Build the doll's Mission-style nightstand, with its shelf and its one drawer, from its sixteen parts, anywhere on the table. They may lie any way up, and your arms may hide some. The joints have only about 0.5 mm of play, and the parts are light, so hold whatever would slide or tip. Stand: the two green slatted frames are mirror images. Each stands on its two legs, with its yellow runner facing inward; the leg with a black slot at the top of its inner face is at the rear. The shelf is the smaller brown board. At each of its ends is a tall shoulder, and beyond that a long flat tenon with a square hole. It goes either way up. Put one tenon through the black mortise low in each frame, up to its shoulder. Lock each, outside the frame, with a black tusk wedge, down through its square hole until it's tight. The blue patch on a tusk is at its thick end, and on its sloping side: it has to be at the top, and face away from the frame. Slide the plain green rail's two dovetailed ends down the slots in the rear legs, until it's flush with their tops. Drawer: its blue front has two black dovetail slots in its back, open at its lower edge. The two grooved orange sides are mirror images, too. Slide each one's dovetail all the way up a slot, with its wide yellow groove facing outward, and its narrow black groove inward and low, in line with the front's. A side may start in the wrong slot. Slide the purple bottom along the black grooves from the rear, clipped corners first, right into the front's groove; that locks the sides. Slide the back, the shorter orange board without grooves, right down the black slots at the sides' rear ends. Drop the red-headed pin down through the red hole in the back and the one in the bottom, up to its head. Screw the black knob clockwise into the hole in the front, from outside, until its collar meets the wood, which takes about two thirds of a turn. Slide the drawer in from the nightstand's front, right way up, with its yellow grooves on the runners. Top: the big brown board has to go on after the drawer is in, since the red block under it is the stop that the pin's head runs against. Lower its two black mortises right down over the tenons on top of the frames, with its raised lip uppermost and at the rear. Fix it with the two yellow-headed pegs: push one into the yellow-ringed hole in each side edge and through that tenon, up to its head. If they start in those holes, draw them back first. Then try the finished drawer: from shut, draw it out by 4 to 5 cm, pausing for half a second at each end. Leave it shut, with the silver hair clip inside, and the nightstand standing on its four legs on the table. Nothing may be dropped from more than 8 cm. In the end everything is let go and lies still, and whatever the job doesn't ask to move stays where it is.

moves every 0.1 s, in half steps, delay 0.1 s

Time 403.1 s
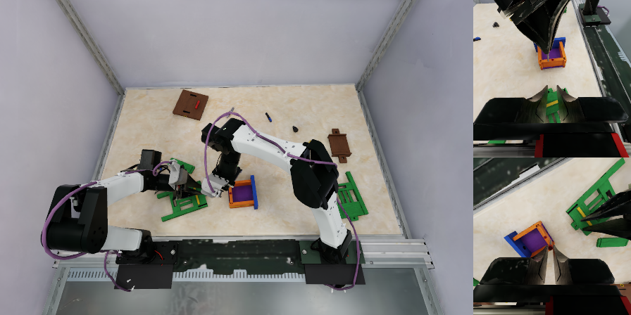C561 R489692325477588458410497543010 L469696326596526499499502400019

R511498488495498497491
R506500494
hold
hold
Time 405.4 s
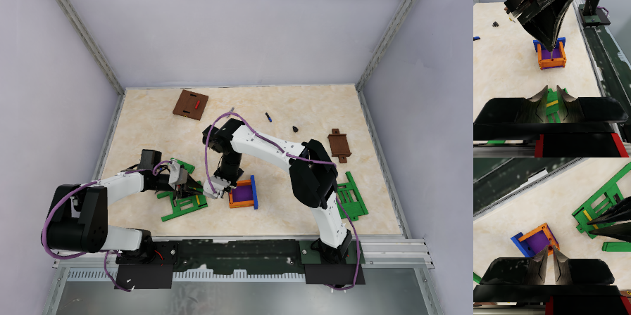C561 R491692323480587455409501542010 L469696326596526499499501400019

hold
hold
hold
hold
hold
hold
hold
hold
hold
hold
R497498498
R498498496500498500491
R498498496
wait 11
R498498499
R497496498500498500491
R497496498
R497496498
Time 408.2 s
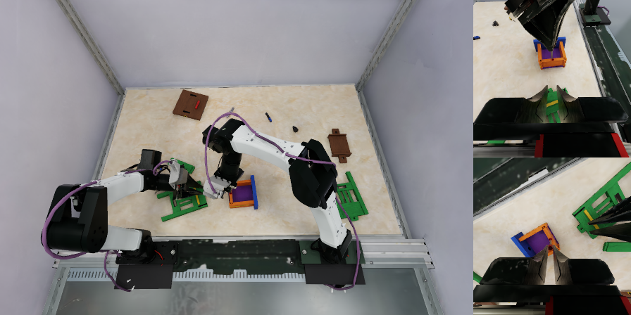C561 R492692323481587454409502542010 L469696326596527499499501400019

R497498498
R497498498
R497498498
R497498498
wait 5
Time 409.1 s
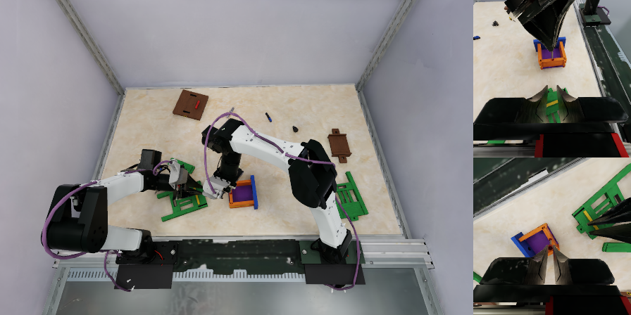C561 R491692323481587454409502541010 L469696326596527499499501400019

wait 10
R502504501
R500510500498500496491
R500512500
R503516499
R504520498496500495491
R504514498
R504514498
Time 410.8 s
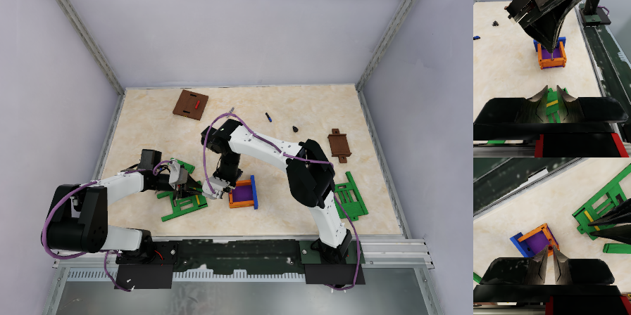C561 R491693323482587454409503541010 L469696326596527499499501400019

R504512498
R504506498
R503506499
R504506498
R502506497
R504506498
R503506499
R502506497
R501506498
R503504499
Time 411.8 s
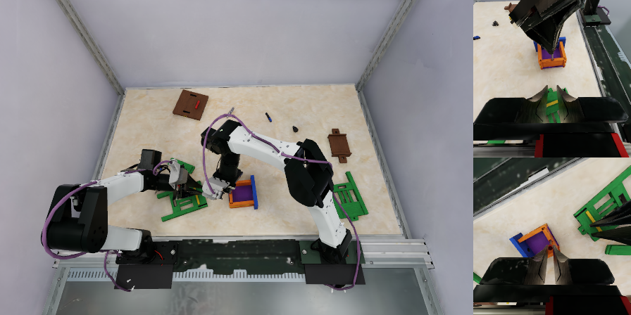C561 R491695323483587453409504541010 L469696326596527499499501400019

hold
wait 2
R500508500502500501491
R500514500
R499518502502500504491
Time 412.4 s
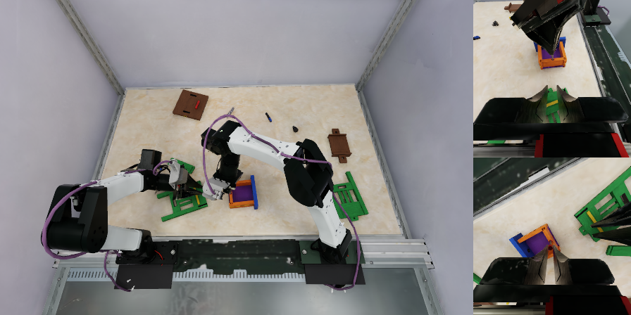C561 R492696323483586453409505541010 L469696326596527499499501400019

R497516505504500505491
R497514505506500506491
R497516505506500506491
R497514505506500506491
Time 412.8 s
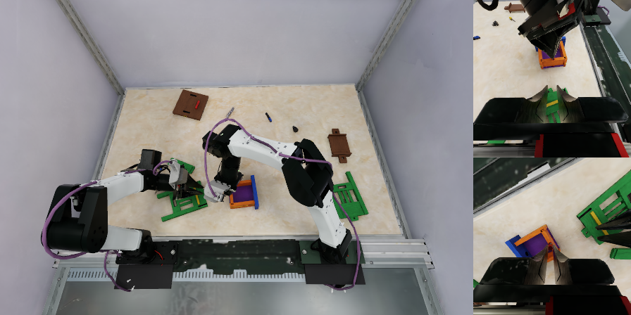C561 R492700322483587453409504540010 L469696326596527499499501400019

R496510507506500506491
R496502507506500506515
R496496507506500506515
R496496507506500506514
